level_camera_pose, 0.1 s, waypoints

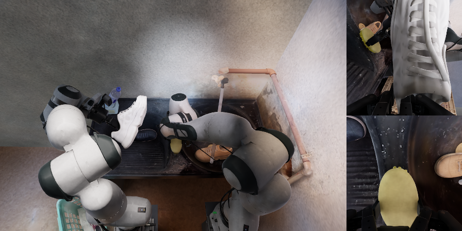R 8 1066 508, -3 98 -17, 100 2 -5, 65. L -233 850 470, 84 40 -38, 24 -89 -39, 13. Camera 1102, -1 84 55, 100 1 0
R502766377497598483600502495065 L442713367584540462524411461013

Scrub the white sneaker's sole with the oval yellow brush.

R501768378498599484600501494025 L440714367578548461528416454000
